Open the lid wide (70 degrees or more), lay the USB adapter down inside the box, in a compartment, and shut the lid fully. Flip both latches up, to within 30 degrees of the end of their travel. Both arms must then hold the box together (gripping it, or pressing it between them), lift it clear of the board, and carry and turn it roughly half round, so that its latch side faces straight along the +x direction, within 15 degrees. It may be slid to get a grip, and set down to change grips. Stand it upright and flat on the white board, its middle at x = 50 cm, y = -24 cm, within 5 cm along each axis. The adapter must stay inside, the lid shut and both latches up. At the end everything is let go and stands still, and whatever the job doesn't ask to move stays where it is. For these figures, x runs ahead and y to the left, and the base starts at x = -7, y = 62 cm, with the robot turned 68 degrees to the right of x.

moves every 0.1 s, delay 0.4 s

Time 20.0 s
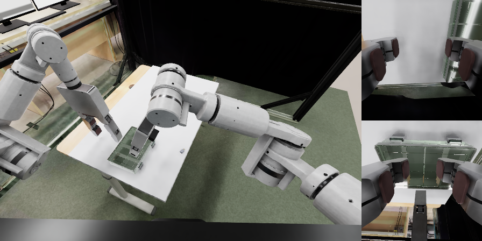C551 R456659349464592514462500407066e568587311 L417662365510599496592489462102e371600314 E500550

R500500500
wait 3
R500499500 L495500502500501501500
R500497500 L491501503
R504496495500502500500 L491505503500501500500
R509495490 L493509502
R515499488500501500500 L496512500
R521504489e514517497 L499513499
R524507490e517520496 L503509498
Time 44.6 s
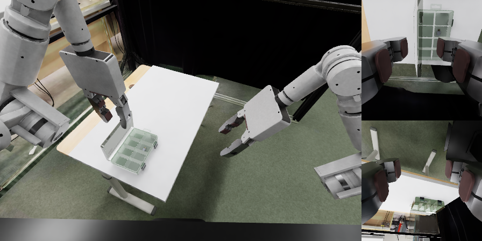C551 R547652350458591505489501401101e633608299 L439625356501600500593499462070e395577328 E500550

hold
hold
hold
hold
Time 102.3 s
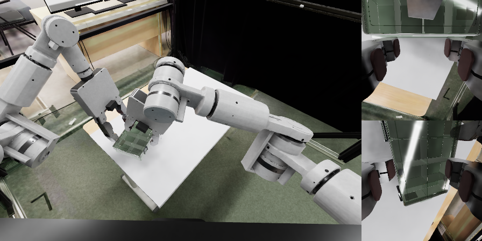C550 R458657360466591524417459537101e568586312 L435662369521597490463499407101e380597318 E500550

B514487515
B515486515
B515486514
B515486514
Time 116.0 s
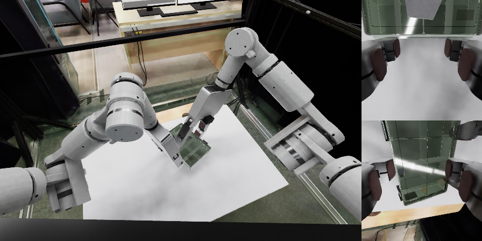C550 R509663357463591481429459443101e592593317 L491668341517597515565500424101e415617307 E500550

R499502499 L501502501
R499503499 L501502501
R499503499 L500502500
R499501500
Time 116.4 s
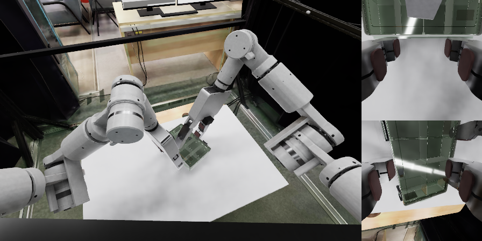C550 R508664357463591481429459443101e592594317 L490669341517597515565500424101e414618307 E500550

R500501500 L501500501
R500502499 L501501501
R499502499 L500502500
R499502500 L501502500
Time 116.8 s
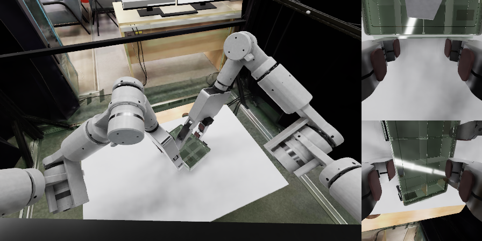C550 R508665357463591481429459443101e592594316 L490671341517597515565500424101e414618306 E500550

R499502500 L501502501
R499502499 L500502501
R499501499
hold
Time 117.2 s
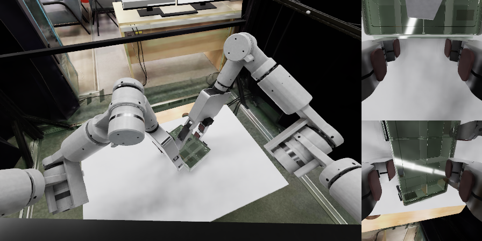C550 R508666357463591481429459443101e593595316 L490671341517597515565500424101e414619306 E500550

Le503503497
Le503503497
hold
hold
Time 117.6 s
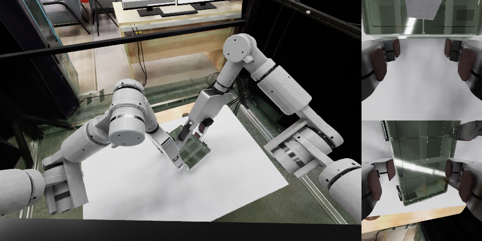C550 R508667357463591481429459443101e593595316 L490672341517597515565500424101e414619306 E500550

hold
hold
hold
R503500502500499501500 L497500497500499499500
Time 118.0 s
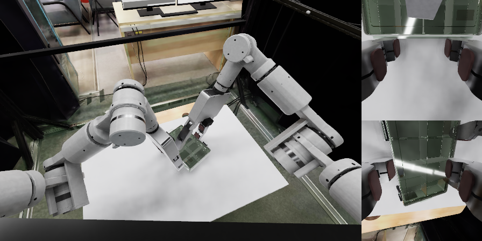C550 R508667357463591481429459443101e593595316 L490672341517597515565500424101e414620305 E500550

R507501505500498501500 L493499494
R510500507500498500500 L492499492500498500500
R511500508501498500500 L491499491500497500500
R510491507 L492484492
R509482506500499501500 L496470491e557495454
R506472502500505501500 L502474500498510497481
R504466496500512500500 L499481520502522498481
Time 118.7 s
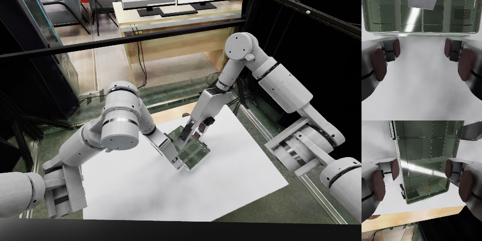C550 R510667359463591480431458441101e594593317 L488671339518597516567500426101e416621302 E500550

R504478491501520500500 L495491529503526499500
R504492488501527500500 L494498533503529500500
R503498485501528501500e510545472 L492500534503529501500e449473544
R503501483501529501500e502544469 L492500534502529501500e447467544
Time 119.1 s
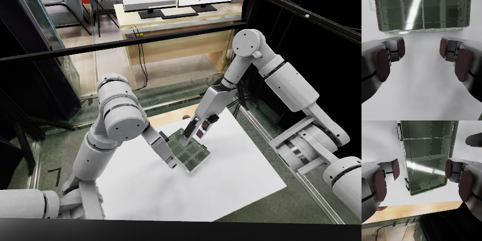C551 R516663363461590482429458444101e600595320 L489666342521597514559499419081e431625294 E500550

R503501482501529501500 L487500537503530501500
R503501482501529501500 L489500537503529500500
R502501482500529500500 L493498535503529500500
R503501483500529500500 L492500534503529501500e487453527
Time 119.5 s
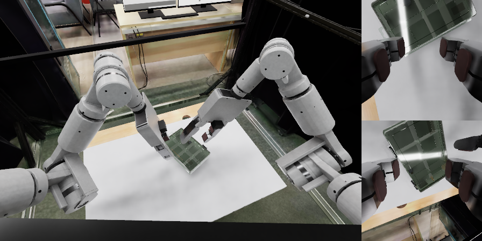C551 R519659359457590500412458478101e607609311 L488666354526596506516502401082e417617309 E500550

R501500482501529500500 L493499534502529501500e494448526
R501500483501530500500 L492500534502529501500
R497502481500527501500 L495503528502523500500
R495505478499525502500e442512444 L497508520501516500500
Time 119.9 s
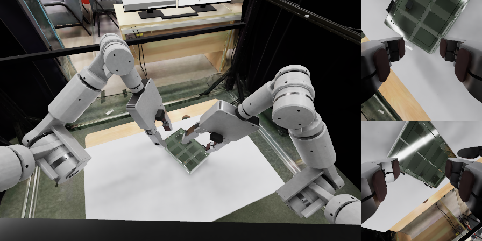C551 R521659352462590520412458521101e601623299 L486666368528596497468507405082e408601321 E500550

R495510483500518501500e477508465 L499515510501509500500
R497514489500514501500 L499521503
R499520494499506500500 L500521500
R499524498e525510498 L500519499
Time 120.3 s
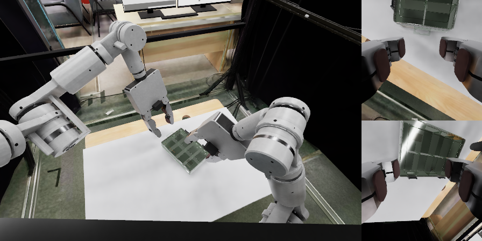C551 R518662340475590537429457556101e571635272 L479671375525596490433510426082e404587323 E500550

R501523500e529509502 L500510499e498499501
R503520501 L500503499e497495502
R502511500
R501503499
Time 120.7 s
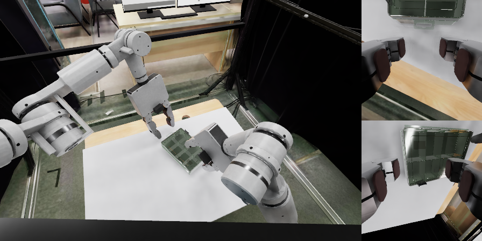C551 R516668336480589540441456568101e567639262 L479678377525596489430510430081e406586323 E500550

hold
hold
R498500502500501500500 L503499497500501500491
R496501503500502500500 L507500493500501501491
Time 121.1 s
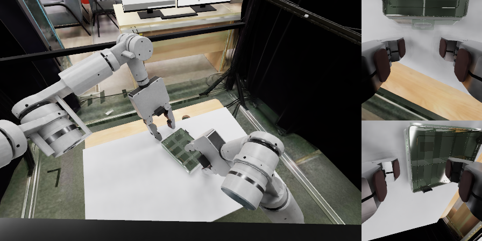C551 R517674336480590540440457567101e574641261 L480681376525596488429510430081e406586323 E500550

R496501503 L509501490500501501500
R496500503500502500500e505497512 L510500489
R498500502e508497514 L508500491500501500500
L507500493
L504501495500501500470
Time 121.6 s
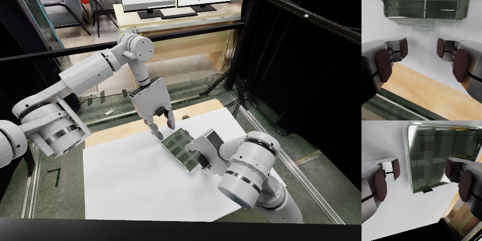C551 R516675337481590540441457568101e574641261 L481680375524596489429510431070e406586323 E500550

L502500498500501500469
Re507498509 L501500499
Re509497511
L501500499
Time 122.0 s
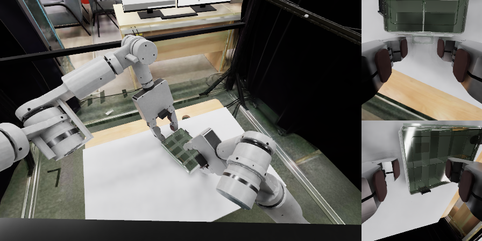C551 R515675338482590541442457569101e576640265 L484680372524596488428510431058e407588323 E500550

hold
hold
L501500499
Re506498508
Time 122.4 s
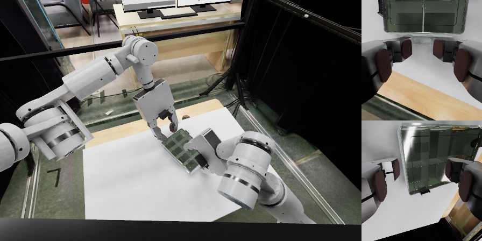C551 R515675338482590540442457570101e578640266 L485680371524596488428510432040e407588323 E500550

Re506498508 Le496497502
Le496497502
hold
hold
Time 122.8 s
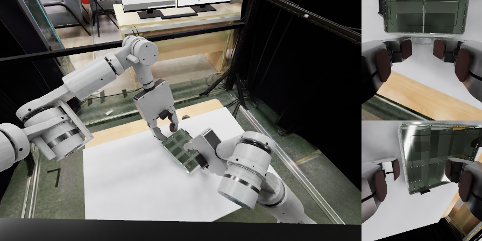C551 R515675337482590540442457570101e578640267 L485680371524596488427510432040e407588323 E500550

R499500500
R498500501 L501500499
R498500502
R498500502 L501500499
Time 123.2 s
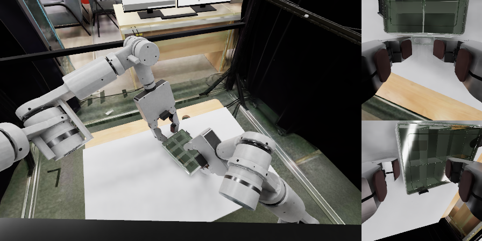C551 R515675338482590540442457570101e579639268 L486680370524596488427510433040e407588323 E500550

R498500502e504497508 L501500498
R498500502e505496509 L501500498
hold
L501500499
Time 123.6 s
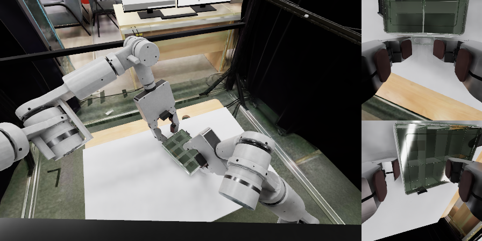C551 R515675338482590541442457569101e580639269 L486680370524596488427509432040e407588323 E500550

R499500501 L502500499
R498499502 L502500498
R500500500 L500500500
R500500500 L500500500
